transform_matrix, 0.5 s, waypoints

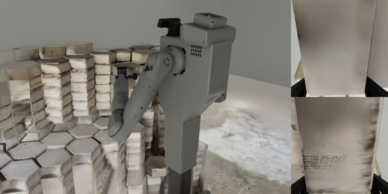R 479 -26 1359, 79 61 -1, 1 1 100, 74. L 470 152 1360, 82 -58 -4, -3 3 -100, 74. Camera -1037 1148 1836, 73 -59 -34, -63 -78 0
right matrix: -0.611 0.010 0.792 0.479 0.792 0.005 0.611 -0.026 0.002 1.000 -0.011 1.359; gripper: 0.074
left matrix: -0.579 -0.029 0.815 0.470 -0.816 0.025 -0.578 0.152 -0.004 -0.999 -0.039 1.360; gripper: 0.074

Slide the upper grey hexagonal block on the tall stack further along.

right matrix: -0.610 0.018 0.792 0.479 0.792 0.008 0.610 -0.026 0.004 1.000 -0.019 1.358; gripper: 0.090
left matrix: -0.579 -0.032 0.814 0.469 -0.815 0.023 -0.579 0.152 -0.001 -0.999 -0.039 1.359; gripper: 0.090
